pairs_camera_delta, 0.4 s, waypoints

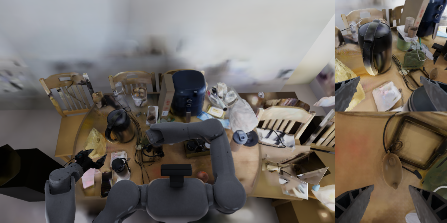R -61 263 1273, 0 56 83, -48 -73 49, 47. L -365 225 1054, 33 -32 89, 93 27 -24, 83. Camera 1300, -2 -55 -83

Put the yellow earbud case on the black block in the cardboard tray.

R: position x=-7 y=+2 z=-1 rotation rx=+0.5 ry=+0.0 rz=-1.8 grip=+1
